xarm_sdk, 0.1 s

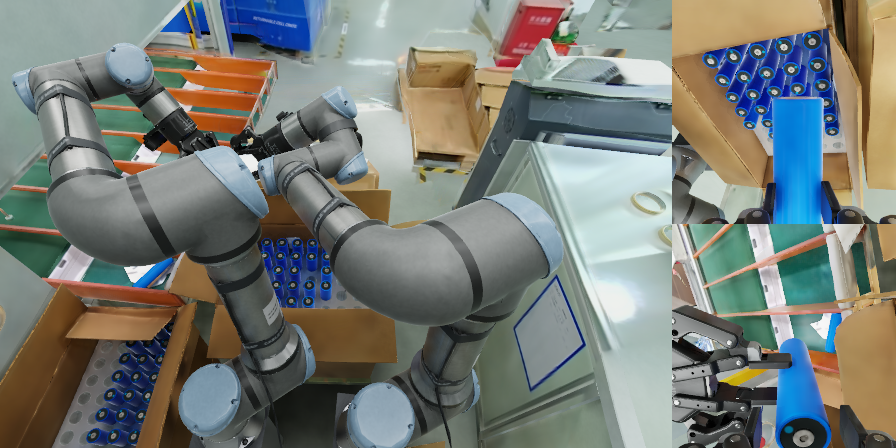R 487 216 469, -12 80 -59, -22 -60 -77, 56. L 493 274 442, -22 -59 -77, 97 -18 -13, 33. Camera -124 -67 1063, 62 4 -79, 10 -99 3
right.set_servo_cartesian([486.5, 216.0, 468.8, -127.4, 14.5, -2.1])
right.set_gripper_position(547)
left.set_servo_cartesian([493.1, 274.2, 442.4, -170.2, 38.2, 85.8])
left.set_gripper_position(317)

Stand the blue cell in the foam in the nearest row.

right.set_servo_cartesian([486.6, 216.0, 468.8, -127.4, 14.5, -2.1])
right.set_gripper_position(155)
left.set_servo_cartesian([493.0, 274.0, 442.3, -170.2, 38.1, 85.8])
left.set_gripper_position(4)
